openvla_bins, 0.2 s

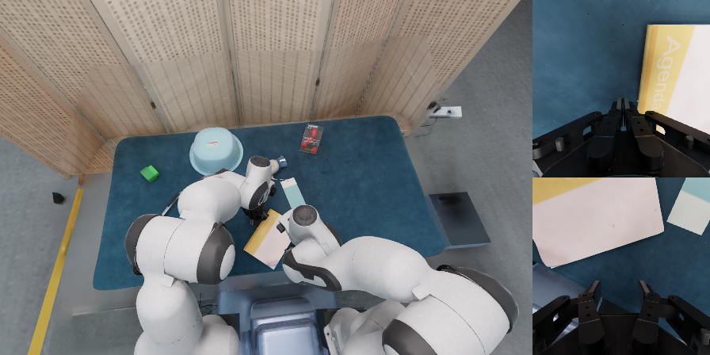R 128 266 1079, 6 49 87, 78 -57 27, 48. L -54 177 1168, -11 71 70, 85 43 -30, 1. Camera 1165, 1 -43 -91

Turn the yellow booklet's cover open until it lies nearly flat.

124 132 133 127 123 116 144 128 128 128 128 128 128 1
